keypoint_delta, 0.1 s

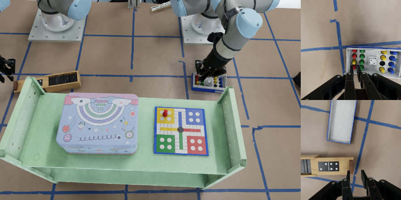R -514 718 484, 1 100 0, -97 0 -23, 30. L 246 744 530, -22 98 1, 97 22 -7, 13. Camera 807, 4 87 49, 100 -5 0

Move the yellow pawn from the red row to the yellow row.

R500500500 L494521500496498501505500501
